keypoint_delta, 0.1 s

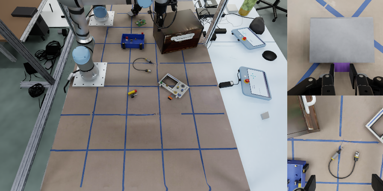R 97 663 905, -3 100 -2, 5 -2 -100, 88. L -88 966 1533, -20 95 23, 77 0 64, 28. Camera 1006, 0 87 49, 100 0 0

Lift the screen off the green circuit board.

L500506500479500482521500517
